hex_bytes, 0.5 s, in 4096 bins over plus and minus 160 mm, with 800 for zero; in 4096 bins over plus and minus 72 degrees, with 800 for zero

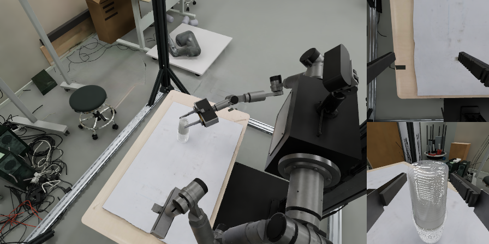R 3 929 714, -91 21 -35, -35 1 94, 64. L -88 906 216, -26 96 13, 43 0 90, 92. Camera 1111, 0 79 61, 100 0 0

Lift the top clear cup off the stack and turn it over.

7F981582C7FF7FD8056B4800800800800800800000
